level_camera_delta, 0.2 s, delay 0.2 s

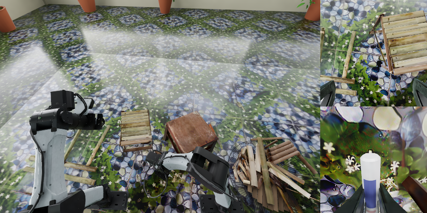R 7 905 204, 0 100 4, 55 -3 83, 17. L -326 538 337, 2 87 50, 100 -1 -3, 98. Camera 1002, -2 79 62, 100 2 0

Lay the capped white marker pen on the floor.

R493560489500489503484 L500500500
